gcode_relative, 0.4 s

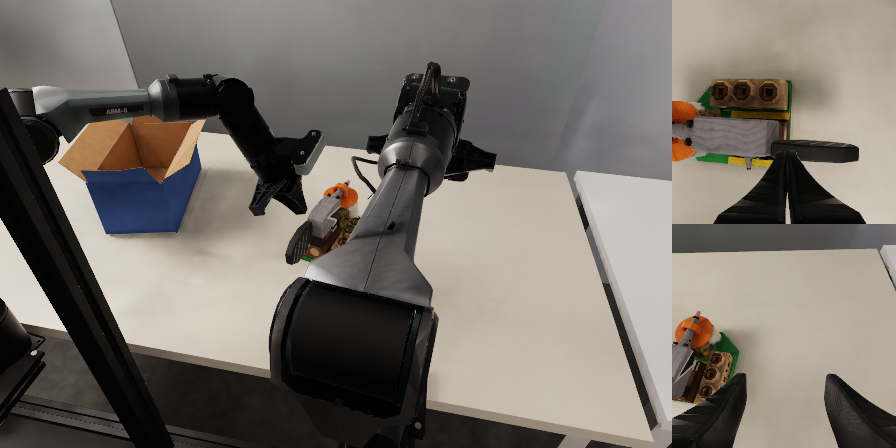R 266 -319 270, 71 -7 -70, -10 -100 1, 54. L 285 -113 145, 9 -41 -91, -97 15 -16, 0. Camera -316 -294 630, 75 15 -64, 20 -98 1

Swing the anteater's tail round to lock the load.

T1 G91 G1 X0.0 Y-1.1 Z-0.1 A0.2 B0.0 C-0.1 S54.0
T2 G91 G1 X-27.5 Y-19.7 Z-8.6 A3.3 B-3.2 C2.7 S0.0
